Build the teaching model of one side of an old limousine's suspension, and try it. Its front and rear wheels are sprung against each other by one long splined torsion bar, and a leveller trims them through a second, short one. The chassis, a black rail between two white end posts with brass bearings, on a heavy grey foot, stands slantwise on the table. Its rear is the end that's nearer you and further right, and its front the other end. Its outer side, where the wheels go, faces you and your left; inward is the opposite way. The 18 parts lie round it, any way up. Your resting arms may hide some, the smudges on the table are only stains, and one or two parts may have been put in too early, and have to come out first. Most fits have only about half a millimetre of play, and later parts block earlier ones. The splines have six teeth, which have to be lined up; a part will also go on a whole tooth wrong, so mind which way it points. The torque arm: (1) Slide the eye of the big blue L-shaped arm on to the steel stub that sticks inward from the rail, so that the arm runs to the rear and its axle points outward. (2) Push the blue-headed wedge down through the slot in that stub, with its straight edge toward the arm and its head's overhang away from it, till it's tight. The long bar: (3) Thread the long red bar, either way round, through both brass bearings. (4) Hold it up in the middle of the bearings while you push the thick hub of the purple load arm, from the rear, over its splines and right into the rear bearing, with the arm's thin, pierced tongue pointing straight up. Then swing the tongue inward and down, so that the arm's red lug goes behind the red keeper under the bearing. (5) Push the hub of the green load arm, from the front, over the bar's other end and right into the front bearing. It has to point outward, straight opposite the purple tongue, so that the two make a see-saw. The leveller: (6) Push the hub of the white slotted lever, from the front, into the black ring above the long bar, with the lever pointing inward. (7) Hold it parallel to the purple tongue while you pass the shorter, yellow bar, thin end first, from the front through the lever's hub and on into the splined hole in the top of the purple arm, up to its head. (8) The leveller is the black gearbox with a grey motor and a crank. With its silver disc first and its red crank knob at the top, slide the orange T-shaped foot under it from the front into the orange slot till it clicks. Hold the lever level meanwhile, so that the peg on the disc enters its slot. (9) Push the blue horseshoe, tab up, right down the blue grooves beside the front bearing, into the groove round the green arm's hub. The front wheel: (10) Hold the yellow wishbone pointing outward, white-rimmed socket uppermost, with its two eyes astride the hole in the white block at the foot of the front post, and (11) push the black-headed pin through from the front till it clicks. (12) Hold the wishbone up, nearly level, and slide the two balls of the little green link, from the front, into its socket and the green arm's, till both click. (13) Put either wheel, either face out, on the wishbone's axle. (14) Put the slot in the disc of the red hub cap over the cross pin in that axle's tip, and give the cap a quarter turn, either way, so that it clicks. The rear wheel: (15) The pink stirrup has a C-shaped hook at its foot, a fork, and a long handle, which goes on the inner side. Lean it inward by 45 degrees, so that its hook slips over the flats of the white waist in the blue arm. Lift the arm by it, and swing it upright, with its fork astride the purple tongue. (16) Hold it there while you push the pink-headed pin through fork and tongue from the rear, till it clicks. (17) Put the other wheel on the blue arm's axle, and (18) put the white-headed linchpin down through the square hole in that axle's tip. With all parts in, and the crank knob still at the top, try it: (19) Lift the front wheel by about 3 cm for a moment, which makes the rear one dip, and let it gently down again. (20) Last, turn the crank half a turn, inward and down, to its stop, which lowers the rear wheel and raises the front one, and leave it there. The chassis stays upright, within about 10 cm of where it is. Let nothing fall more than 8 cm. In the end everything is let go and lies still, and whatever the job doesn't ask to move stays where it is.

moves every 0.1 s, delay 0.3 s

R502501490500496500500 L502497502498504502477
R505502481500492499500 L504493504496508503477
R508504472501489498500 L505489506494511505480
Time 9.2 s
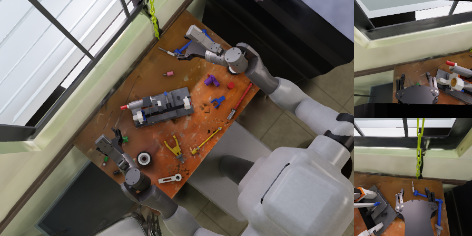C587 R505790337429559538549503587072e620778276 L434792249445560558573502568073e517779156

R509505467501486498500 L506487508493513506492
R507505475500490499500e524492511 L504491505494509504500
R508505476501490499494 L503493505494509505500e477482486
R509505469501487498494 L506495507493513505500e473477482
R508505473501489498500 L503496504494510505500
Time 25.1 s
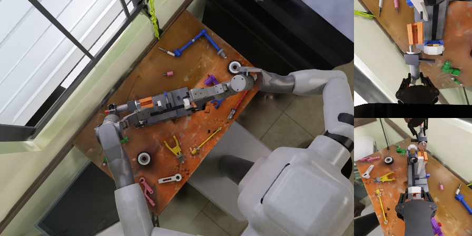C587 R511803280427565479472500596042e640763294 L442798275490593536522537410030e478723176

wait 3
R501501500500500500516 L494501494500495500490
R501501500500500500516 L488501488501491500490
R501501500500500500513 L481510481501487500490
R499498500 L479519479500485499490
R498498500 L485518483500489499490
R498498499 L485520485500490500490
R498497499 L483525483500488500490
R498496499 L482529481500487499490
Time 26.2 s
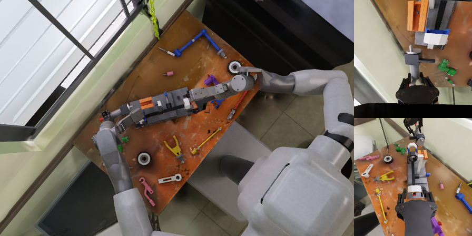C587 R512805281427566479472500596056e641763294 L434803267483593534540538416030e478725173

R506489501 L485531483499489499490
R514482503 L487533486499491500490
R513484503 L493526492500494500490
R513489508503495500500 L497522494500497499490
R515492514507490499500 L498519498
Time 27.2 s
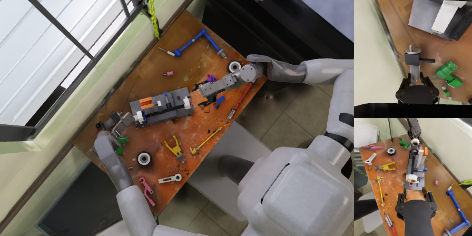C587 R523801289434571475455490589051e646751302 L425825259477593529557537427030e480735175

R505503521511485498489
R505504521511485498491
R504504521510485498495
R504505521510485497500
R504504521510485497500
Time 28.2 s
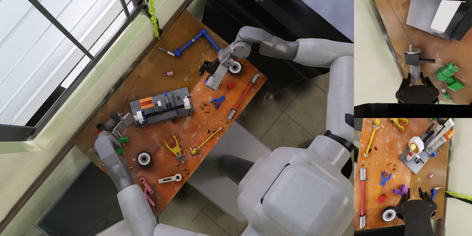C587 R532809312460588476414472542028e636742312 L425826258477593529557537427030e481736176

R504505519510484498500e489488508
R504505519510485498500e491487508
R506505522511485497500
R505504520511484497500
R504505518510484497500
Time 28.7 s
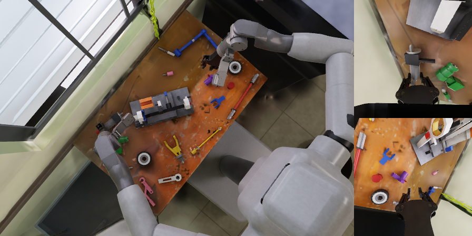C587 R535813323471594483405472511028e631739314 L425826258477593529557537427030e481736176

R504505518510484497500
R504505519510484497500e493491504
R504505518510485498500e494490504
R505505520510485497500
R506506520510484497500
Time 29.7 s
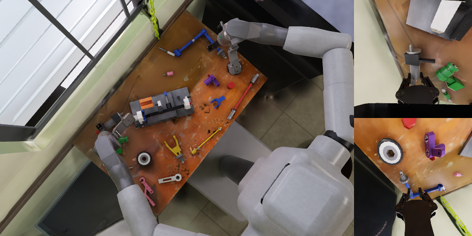C587 R543820344485599508412490454028e626734317 L425826258477593529557537427030e481736176

R501501506504493499500
R499501504503494499500
R500501504503495499500
R499501504503495499500
R500501503503494499500
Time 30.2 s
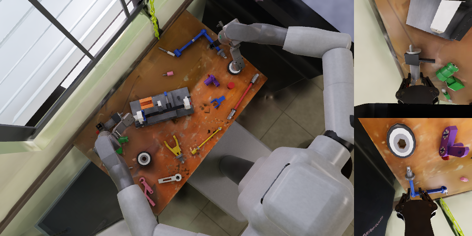C587 R545822349486598515418497442028e626734317 L425826258477593529557537427030e481736176

R499501503502495500500
R499500500500497500500
hold
R498499499
R498498498
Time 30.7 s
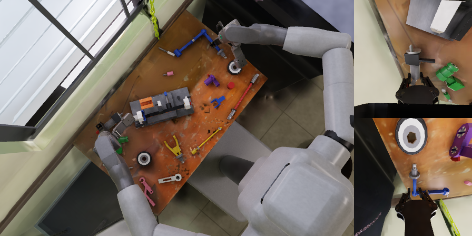C587 R545823352486597518423501436028e626734317 L425826258477593529557537427030e481736176

R498498498
R497498498
R498499498
R498499497
R498499497
R498499498
R498499498
R498499498
R498499498
R495508499501499500500 L500500500500499500515
R491518501502499499500 L500500500500499500515
R493523501 L501500501500500500512
R495522501 L502500501
R499512501
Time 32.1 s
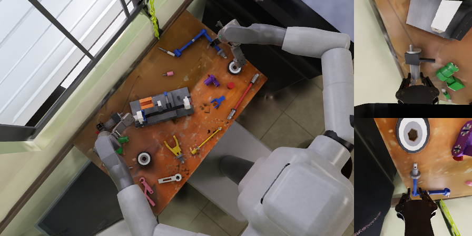C587 R544826353487597520423503436028e625735317 L425826258476593529558537428041e481736176

R500504499
R499500499500500500472 L503488497
R499500499500499500472 L506477493
R499500499500499500485 L509467496500504501500
R499500498499500500489 L512464501499507502500
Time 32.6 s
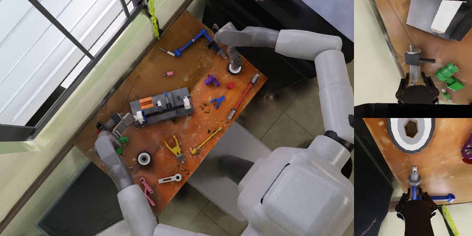C587 R543831353488597520423503436016e621738316 L426825257477593528558537427043e480734174

R499500498499500500488 L510473502499506502500
R499500499500500500489 L511478508499511502500
L514479513497516503500
L515475518497518504495
R499500498 L517475519498519504495
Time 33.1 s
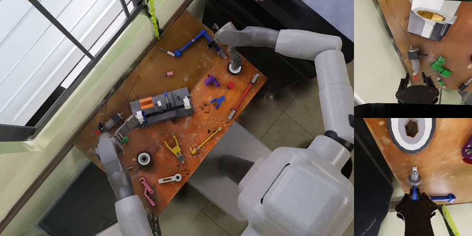C587 R543831353487597520423503436013e621738316 L431811257478593530548537421043e478727167

R499500498 L517475518498519504492
R499500498 L516475518497518504494
R499500498 L516475519497518504491
R499500498 L516475519497518504494
L516476517497518504492
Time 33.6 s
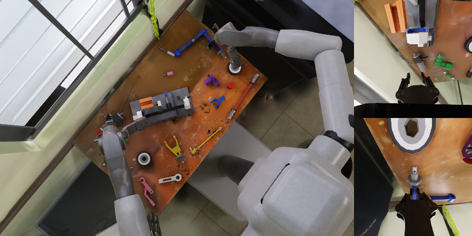C587 R543831353488597520423503436013e621738316 L439799266481593532517535408035e477721170

L516475517497518505495
L515475517497518505500
L516475518497519504500
L515477517497518504500
L514477517498517504500
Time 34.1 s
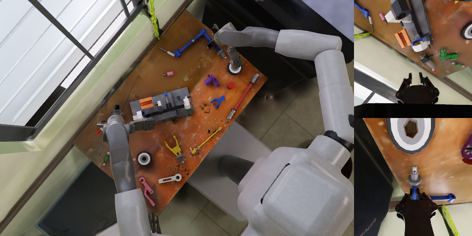C587 R543831353488597520423503436013e621738316 L447787275486593533482530406026e477714175

L516482516497518505500
L517486515497518505500
L521494514497518504500
L522499513497518505500
L525506512497518505500
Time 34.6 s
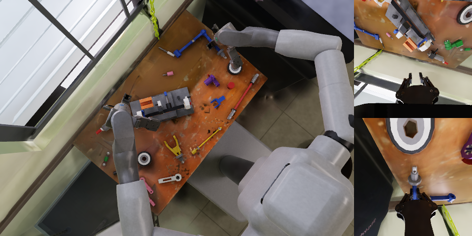C587 R543831353487597520423503436013e621738316 L456778283490594532450523416026e479709182

L527510511496518505500
L528517508496517505500
L530523507496516504500
L521518503497511502500
L520518503497510502500
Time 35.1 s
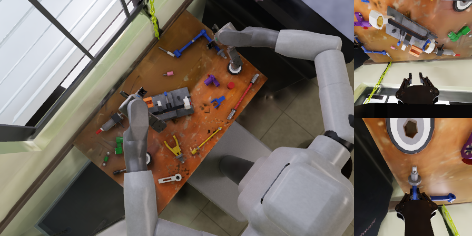C587 R543831353487597520423503436013e621738316 L468781289491595530424513436026e481709188

L522523503497512504500
L525524503497512503500
L524523502497511503500
L521521503497511503500
L521520502497510502500
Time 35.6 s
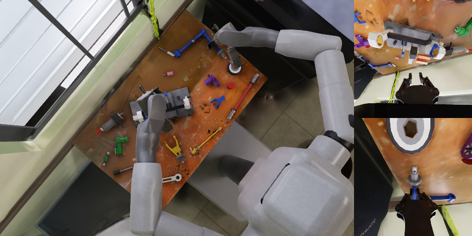C587 R543831353487597520423503436013e621738316 L479791291491596527412505453026e483712193

L515516501498507502500
L512513501498506501500e504498508
L512511501498505501500e504496508
L506506501499504503500
L505505501500504502500
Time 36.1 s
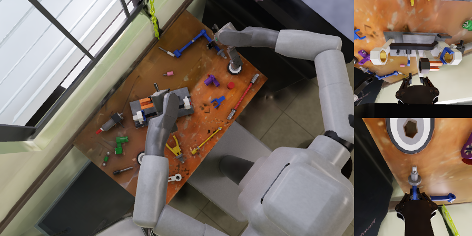C587 R543831353487597520423503436013e621738316 L488800292492597525406501467026e485715197

L506505501499503501500
L507506501499503500500
L507507501499503501500
L505506500499502501500
L504504500
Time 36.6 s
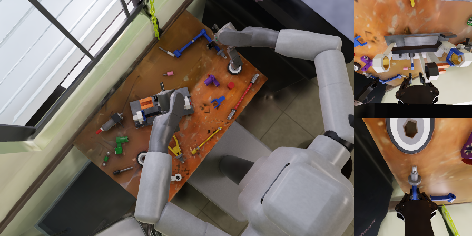C587 R543831353487597520423503436013e621738316 L491803292491596525404498473026e487715199

L501502500
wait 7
R500489500 L499503505501500499500
R500477500 L498506511502499498500
R494470494500504501490 L498511507
R490471485500508501490 L500513503
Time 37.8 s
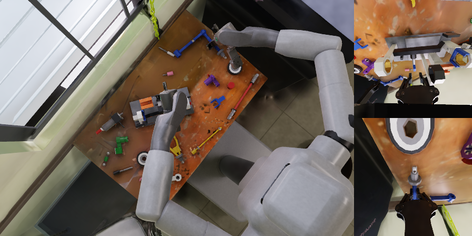C587 R543830352488597519424503436013e621737316 L491805293491596525403497475026e488716201

R489477483500508501490 L500512500
R488480481501509501490 L501512500
R486480476501511501490 L500514500
R484482474500510501490 L501514500
R484488474500511501490 L500507500
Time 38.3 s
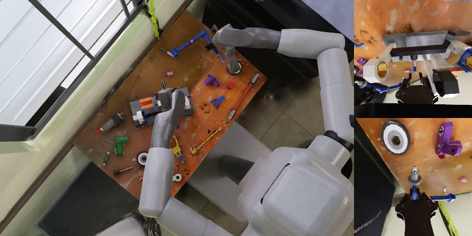C587 R540818345491597521415503447013e621735317 L491811295492596526404499474026e489720202

R483494471500513501490e482494502
R486497475499509501490e484489503
R489503480501508500490 L500500500500500500475
R488512477501511500490 L500500500500500500475
R487515474500509500490 L500500500500500500487
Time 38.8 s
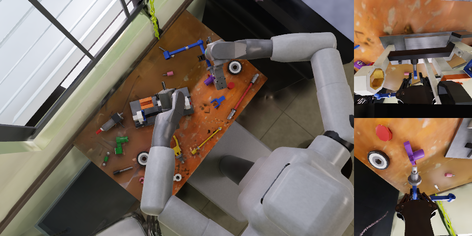C587 R532813331494598521406501466013e614736317 L491814295492596525404499474026e490722203

R489517477500510500490e478498497 L500500500500500500492
R490518479500510500490e477494498 L500500500500500500492
R491514484501507499490 L500500500500500500492
R494509491501505500490
R497511495
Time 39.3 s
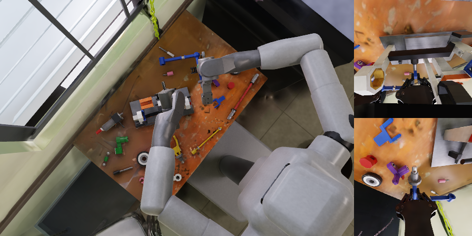C587 R526821318497598522401501485013e605736315 L491814295492596525404499474010e490722203

R499513498500502500490e490492500
R500513498e489488501
R499507504502501499490
R499504502
R499504501
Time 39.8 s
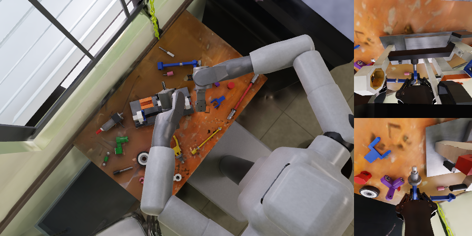C587 R524827314498598522401501490013e599736314 L491814295492596525404499474010e490722203

R501506502e494491501
R501508502e493489502
R500505505
R500505503
R500503502
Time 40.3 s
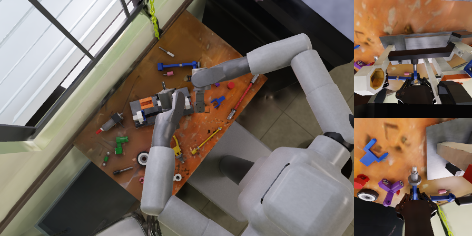C587 R524830314499598522400501491013e597734314 L491814295492596525404499474010e490722203

R500502502e497496501
R500501502e498495501
R500500502
R500500502
R500500502
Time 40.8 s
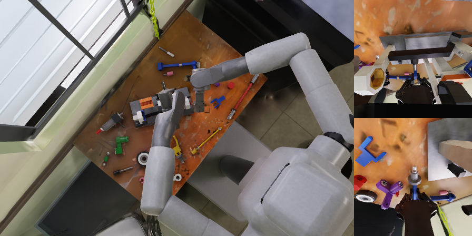C587 R524831314499598522400501491013e595732314 L491814295492596525404499474010e490722203

R500500502
R500500502
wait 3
R501500501500500500516 L500495500
R501500501500500500516 L500491500
R501500500500500500513 L500488500
L499488500
Re495490501 L499488500
Re494488501 L499488500
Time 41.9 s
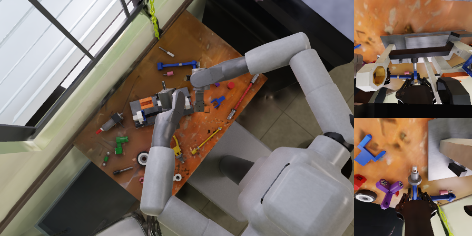C587 R524831315499597523400501491027e595731314 L491812295492596525404499473010e489720203

R499485498 L499488500
R499474493 L499488500
R497474496495503503500 L499487501
R495480499491507505500 L499487501
R495490504489510506500e511490506 L499491501
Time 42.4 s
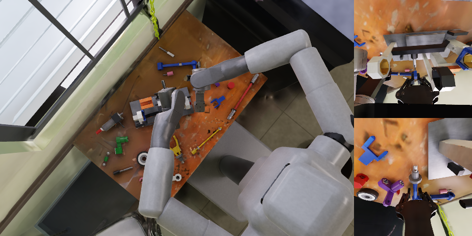C587 R525827314500597523400502491027e595727315 L491807295492596525404499474010e489718202

R493497505487511506500e510493504 L499496500
R495498511489512506500 L499498500
R495499509489513507500 L499498500
R496501506488513507500 L499498500
R495501506489513506500 L499498500e501493501
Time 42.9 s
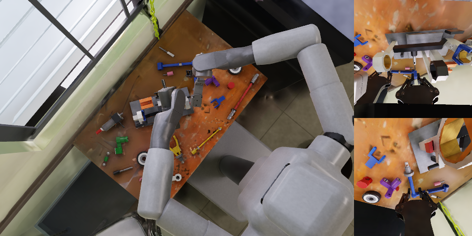C587 R521822315491600503401491509027e600724318 L491804295492596525404499474010e488716202

R495501506489513506500 L499498501e501493501
R495501506489513507500 L498498501
R496502507489514507500
R496501507489514506500 L499498500
R496501507490514506500 L499498500
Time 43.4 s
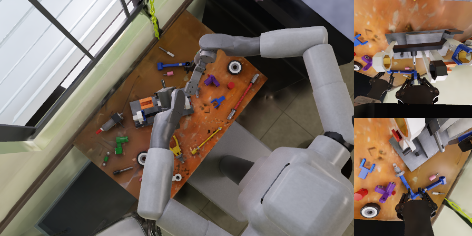C587 R518822317478597487408483535027e606728318 L491804295492596525404499474010e488715202

R495501507490514506500
R496502506490515506500
R496501506491515506500
R497502506492515505500
R496501507492515505500
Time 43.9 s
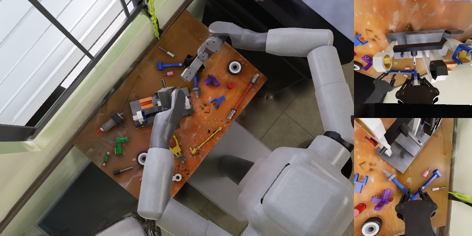C587 R515822320461589477423482561027e612732318 L491804295492596525404499474010e489715202

R496501506491515505500
R496501507492516505500
R496502506492516504500
R496501504492515504500
R496501505492516505500
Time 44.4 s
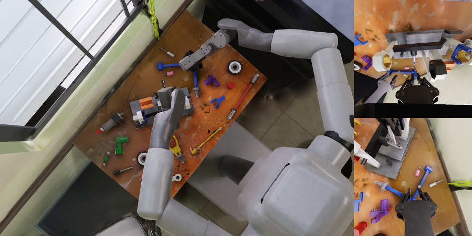C587 R512823324446581478446487583027e618736317 L491803295492596525404499474010e488714202

R496501505492515505500
R499501501495508502500
R498500501496509502500
R495499504494513503500
R498501502495509502500
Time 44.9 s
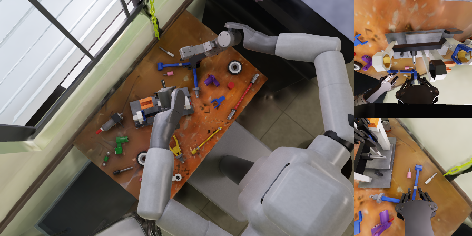C587 R510823326436575483469495595028e622740315 L491803295492596525404499474010e488714202

R498500502496508501500 Le501495502
R496499502495511502500 Le501495502
R498499500497506502500
R500500498 L502500501
L502500501
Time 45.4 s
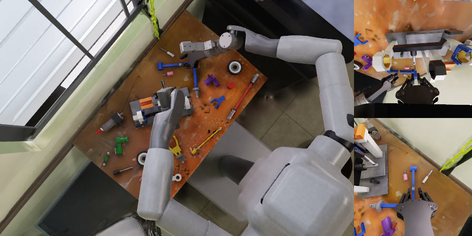C587 R507823329430571491489502599028e624742314 L491803295492596525404499473010e488714202

hold
hold
hold
hold
hold
hold
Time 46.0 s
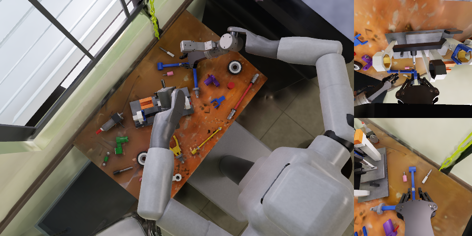C587 R507823329430570490490503599028e624743313 L491803295492596525404499474010e489713202

R495506498
R491511496500500499500
R490512494
R494508497500499499500
R495507499
R494506499
R494506498
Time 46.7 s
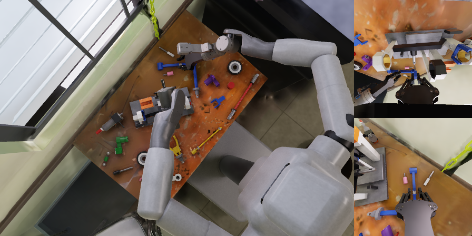C587 R504827327430571490489504599028e620745313 L491803295492596525404499474010e489713202

R494505498
R495506498
R494506498
R497504499
hold
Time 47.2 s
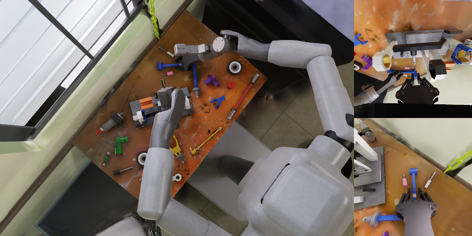C587 R501830327430571490489503599028e617747312 L491803295492596525404499474010e489713202

hold
R500500500501500500473
R500500500501500500473
R500500499500500500485
R500500499500500499488
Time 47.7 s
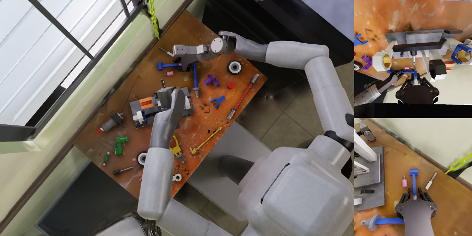C587 R501831327430571490489503599016e616747311 L491803295492596525404499474010e489713202

R500500499500500500488
R500500499500500500488
hold
hold
hold
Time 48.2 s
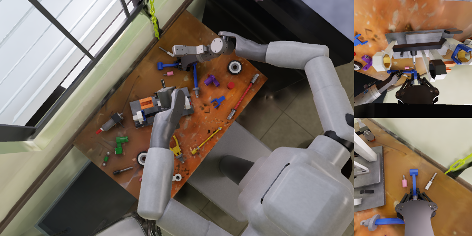C587 R501831327431571490489503599013e617747312 L491803295492596525404499474010e488713201

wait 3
R500488500 L496496501503500499492
R500477500 L492493502505500498492
R499475487500496504490 L489490502506500497492
R501482472500492507490 L490490503506500497492
R504491471500492506490 L491492502505500498492
R505495474500494504490 L495496501
R505496476501494504490 L499498500
R504498478501495504490
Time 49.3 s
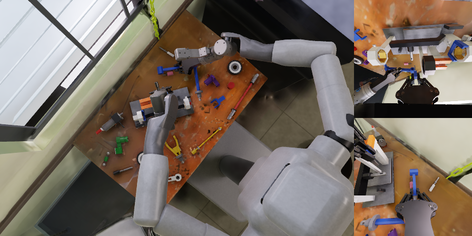C587 R501822318427567485481502598013e621744313 L487800296496594534403505475010e486713198

R503499483500496503490
R502499488500497502490
R502499491
R502500491
R502500491500499501490
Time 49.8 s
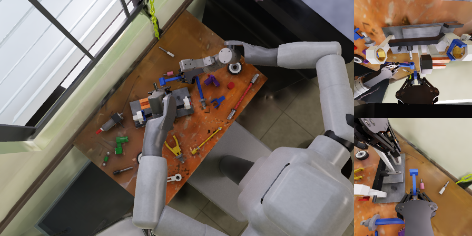C587 R503820309425563480474500596013e625744313 L487799296496594535403506475010e485713196

R503500492
R503501493
R502501492
R501500495
R501500498
